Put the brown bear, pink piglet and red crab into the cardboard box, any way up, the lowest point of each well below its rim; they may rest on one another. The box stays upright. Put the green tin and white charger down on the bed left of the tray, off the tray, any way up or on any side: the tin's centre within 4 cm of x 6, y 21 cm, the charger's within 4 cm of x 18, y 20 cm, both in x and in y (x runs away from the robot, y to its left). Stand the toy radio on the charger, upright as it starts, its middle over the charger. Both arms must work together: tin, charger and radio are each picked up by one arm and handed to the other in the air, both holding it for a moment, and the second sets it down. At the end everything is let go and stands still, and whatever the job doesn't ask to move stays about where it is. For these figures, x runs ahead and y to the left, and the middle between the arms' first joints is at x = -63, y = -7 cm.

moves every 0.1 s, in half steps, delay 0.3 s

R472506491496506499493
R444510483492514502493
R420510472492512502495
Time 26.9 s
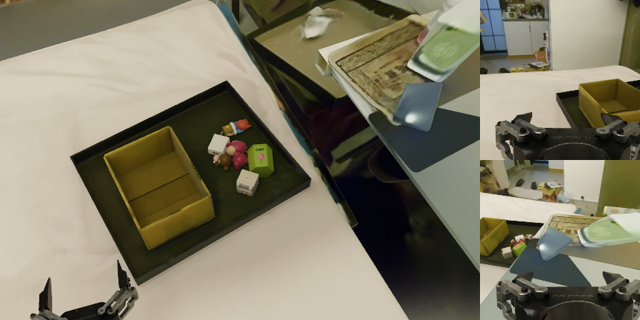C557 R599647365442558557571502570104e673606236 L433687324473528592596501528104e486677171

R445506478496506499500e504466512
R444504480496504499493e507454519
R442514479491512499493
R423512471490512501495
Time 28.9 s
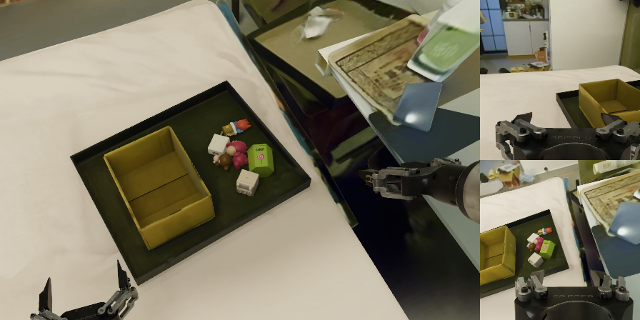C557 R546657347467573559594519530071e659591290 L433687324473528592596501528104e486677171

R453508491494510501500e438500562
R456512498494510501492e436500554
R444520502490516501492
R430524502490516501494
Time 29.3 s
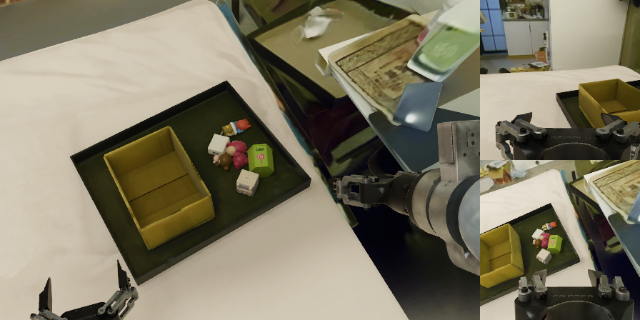C557 R535659344472576558596520520064e644588307 L433687324473528592596501528104e486677171

R456514505494512501500
R459520511493512500500e436482532
R449530519488518500500e419482536
R438530529490520501500
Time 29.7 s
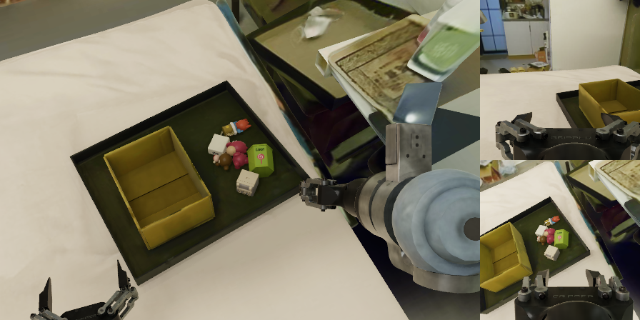C557 R524663344477580556597522509057e628588319 L433687324473528592596501528104e486677171

R464520522493514500500
R469524525492512502500
R463534535489516502500
R453540543487520501500
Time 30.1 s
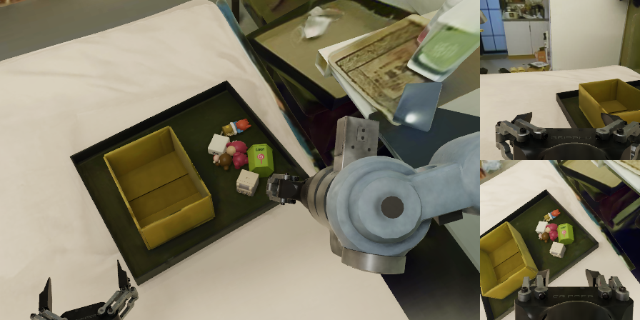C557 R514669347483584552597522496056e613587326 L433687324473528592596501528104e486677171

R469524532493514500500
R474524536493512500500
R471536543490514501500
R467542555490518501500
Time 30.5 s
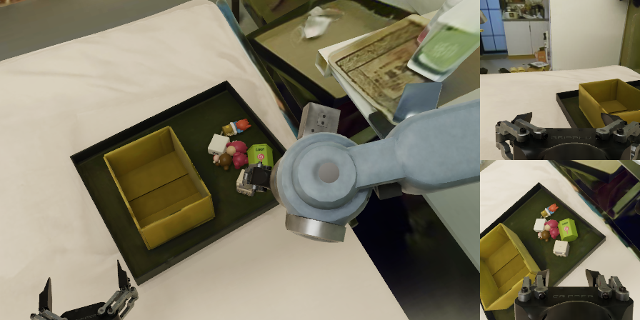C557 R506675352487587547596522485056e603591328 L433687324473528592596501528104e486677171

R480528537493512500500
R479526539493512500500e473540501
R472534546490514501500e461548501
R469544551489518502500
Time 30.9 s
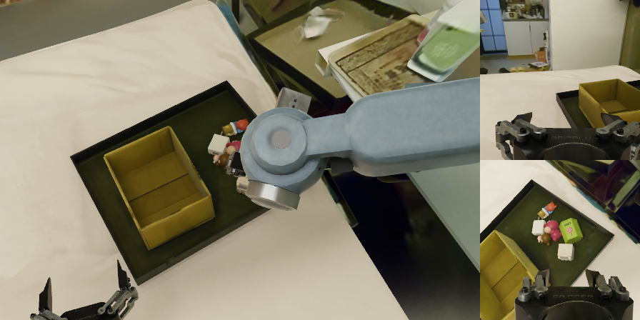C557 R501682360492590542594520474056e595596330 L433687324473528592596501528104e486677171

R482528538494514501500
R480528537493512500500
R471536543490514501500
R473540552490516501500e444544490
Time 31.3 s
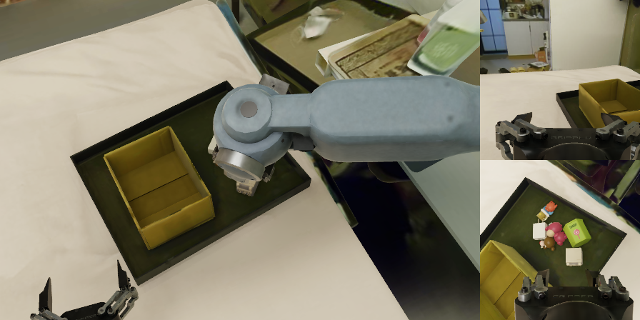C557 R496689368495593537592519464056e587603330 L433687324473528592596501528104e486677171

R484528540493512500500e463540490
R487526530493512500500
R486522529494510501500
R487520527494510501500
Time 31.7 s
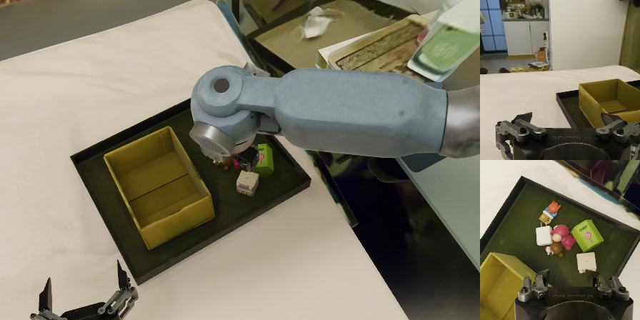C557 R491695376498595531588517456056e578608329 L433687324473528592596501528104e486677171

R490516522496508499500
R491514518497506501500e473524490
R493512514e481526490
R495512508494504501500
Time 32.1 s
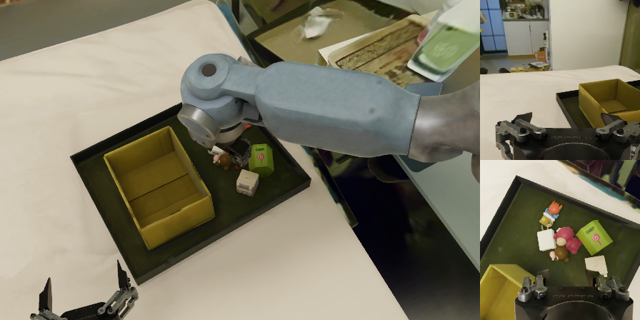C557 R488700382500596527585514449056e570612327 L433687324473528592596501528104e486677171

R492508509496504499500
R493508510
R495508511497504501500
R497506508
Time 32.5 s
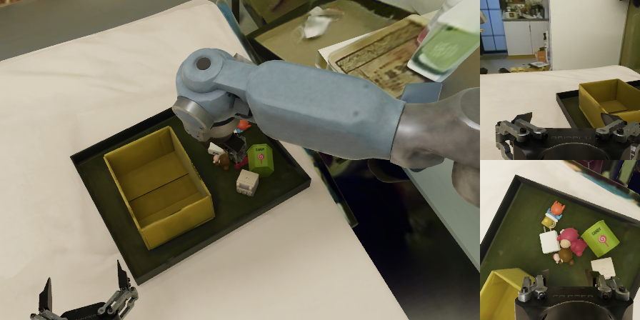C557 R486702384500597526584514448056e566615325 L433687324473528592596501528104e486677171

R498502503
Re498510496
Re498510496
R498502496
